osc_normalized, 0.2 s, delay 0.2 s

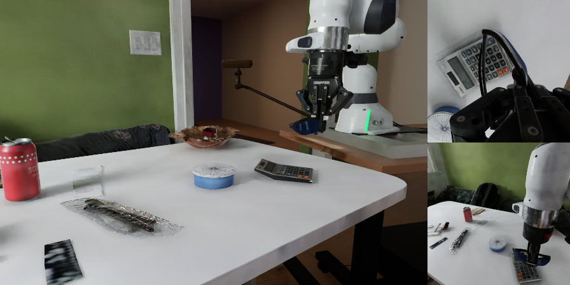R 358 325 135, 3 1 -100, -50 86 -1, 8. Camera 769 948 239, -23 -95 -20, -97 24 0

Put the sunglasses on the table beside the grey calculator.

[-0.032, 0.121, -0.027, 0.000, 0.000, -0.031, 1.00]
